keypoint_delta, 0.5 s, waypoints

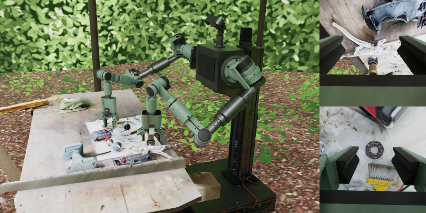R -322 838 1931, 0 100 0, -96 0 27, 46. L -43 736 1522, -2 92 39, -100 0 -3, 69. Camera 888, 0 34 94, 100 0 0

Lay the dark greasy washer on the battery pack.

R500515501497500502506500501 L500500500495500500504500500
